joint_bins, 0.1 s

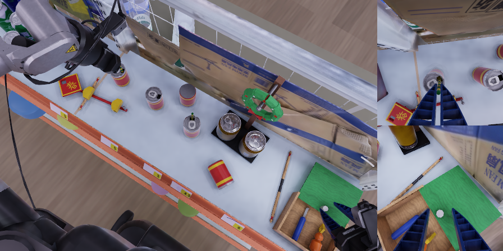R joints -4 -90 2 -102 62 -56 37, 395 -325 75, 38 52 -76, 81 -59 0, 40. L joints 78 120 85 -98 -78 -63 -103, 442 400 130, 37 -4 -93, -10 -99 0, 6. Camera 201 4 843, 25 15 -96, 52 -85 0

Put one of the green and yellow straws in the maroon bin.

128 128 128 128 128 128 128 100 126 128 129 129 129 125 129 2
